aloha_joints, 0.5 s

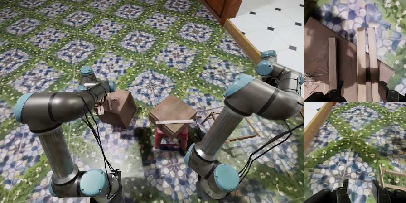R joints 47 -60 80 -94 -124 -57, 444 -740 436, -54 -26 -80, -36 93 -7, 45. L joints 88 -61 100 -129 -90 -13, 614 428 295, 0 0 -100, -21 98 0, 65. Camera -127 20 1312, 57 0 -82, -3 -100 -2
[1.543, -1.064, 1.738, -2.244, -1.572, -0.232, 0.74, 0.827, -1.051, 1.391, -1.642, -2.167, -1.000, 0.52]

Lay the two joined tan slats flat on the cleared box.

[1.572, -1.044, 1.733, -2.259, -1.572, -0.255, 0.74, 0.827, -1.051, 1.391, -1.642, -2.167, -1.000, 0.51]
